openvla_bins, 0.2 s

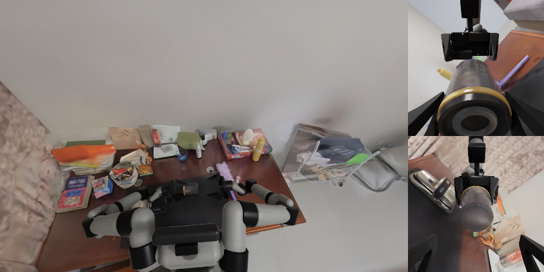R 25 290 995, -100 7 -4, -6 -99 -16, 89. L -101 303 993, 100 -4 5, 3 99 16, 63. Camera 1178, -1 -65 -76

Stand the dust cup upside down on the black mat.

116 130 129 128 128 128 252 128 128 128 128 128 128 63
